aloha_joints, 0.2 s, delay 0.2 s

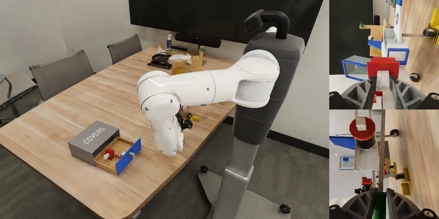R joints -62 -13 -3 -72 121 29 78, 274 -299 87, 48 88 -6, -12 0 -99, 14. L joints -4 -45 70 -108 20 6 59, 334 38 149, 38 -92 -9, -6 7 -100, 16. Camera -65 823 744, 42 -71 -56, -86 -51 0
[-0.063, -0.778, 1.227, -1.887, 0.349, 0.104, 1.033, 0.19, -1.086, -0.224, -0.050, -1.260, 2.103, 0.498, 1.363, 0.17]

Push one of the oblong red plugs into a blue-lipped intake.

[0.111, -0.881, 1.142, -1.668, 0.360, 0.061, 1.151, 0.00, -1.086, -0.224, -0.050, -1.260, 2.103, 0.498, 1.363, 0.00]
